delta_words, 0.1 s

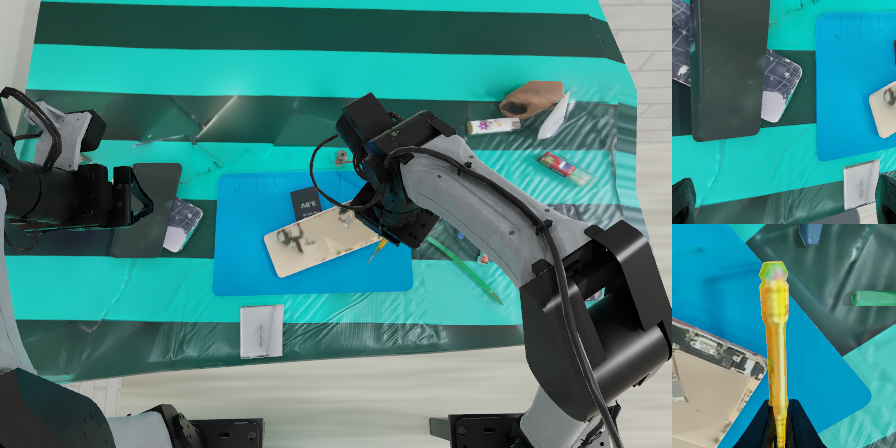R 78 756 236, 1 100 -3, 80 -3 -60, 8. L -272 644 230, 26 94 20, 96 -27 -1, 88. Camera 814, 0 95 31, 100 0 0

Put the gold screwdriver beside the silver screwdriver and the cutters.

R right 43 up 5 near 4 tipaway 2 ccw 9 tipleft 1 close 8 L tipaway 0
